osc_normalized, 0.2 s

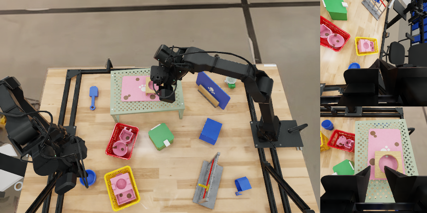R 167 16 192, 1 50 -87, 100 -1 0, 32. L -189 267 247, -33 -50 -80, -86 -20 47, 0. Camera -308 7 1020, 43 0 -90, -2 -100 -2

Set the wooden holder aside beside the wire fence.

[-0.004, 0.029, -0.050, 0.000, 0.000, 0.000, 0.18, 0.000, 0.000, 0.000, 0.000, 0.000, 0.000, 1.00]
